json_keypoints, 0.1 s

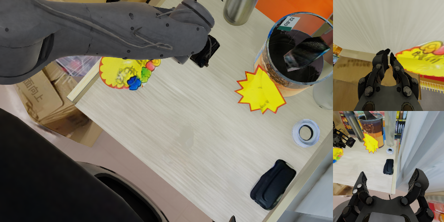R 252 -244 143, 96 14 -26, 15 -99 2, 121. L 477 198 17, 17 38 -91, -98 1 -18, 0. Camera 210 -40 1023, 12 10 -99, 63 -78 0
{"right": {"points": [137.1, -260.6, 173.9, 241.6, -174.7, 141.9, 262.1, -313.8, 144.0]}, "left": {"points": [456.8, 152.2, 125.6, 467.0, 198.3, 14.9, 486.7, 198.2, 18.4]}}

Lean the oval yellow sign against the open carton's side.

{"left": {"points": [448.9, 152.6, 126.0, 455.0, 198.3, 14.8, 474.7, 199.6, 18.2]}}
